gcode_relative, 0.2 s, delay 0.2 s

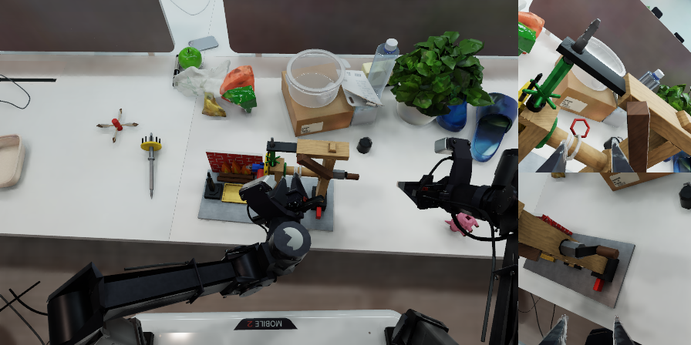R 269 -288 259, 57 52 -64, 20 -84 -50, 29. L 298 -56 245, 98 -16 -14, -3 -75 66, 29. Camera -20 -14 863, 48 3 -88, -2 -100 -4

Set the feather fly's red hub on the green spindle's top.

T1 G91 G1 X0.0 Y0.0 Z0.0 A0.0 B0.0 C0.0 S30.1
T2 G91 G1 X8.8 Y14.5 Z-3.0 A1.6 B0.8 C1.1 S30.3
